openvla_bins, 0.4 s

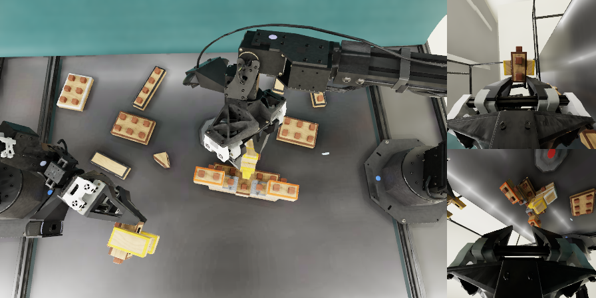R 42 8 535, 1 65 76, 72 -53 45, 50. L -159 125 512, 84 51 -19, 7 25 97, 31. Camera 704, 1 -29 -96

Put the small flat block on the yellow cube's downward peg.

135 116 137 113 192 209 211 128 128 128 129 129 127 0
